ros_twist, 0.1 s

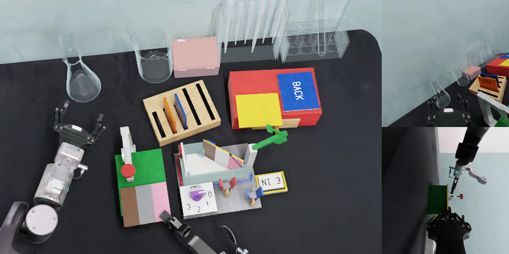R 358 77 69, 71 71 0, -1 0 100, 4. L 579 251 128, 96 -26 -8, -27 -89 -36, 69. Camera 96 35 1084, 42 -2 -91, -4 -100 0

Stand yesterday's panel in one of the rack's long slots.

right_twist: {linear: {x: -0.012, y: -0.016, z: 0.024}, angular: {x: -0.02, y: 0.15, z: 0.00}}
right_gripper: {position: 0.000}
left_twist: {linear: {x: 0.000, y: 0.000, z: 0.000}, angular: {x: 0.00, y: 0.00, z: 0.00}}
left_gripper: {position: 0.069}
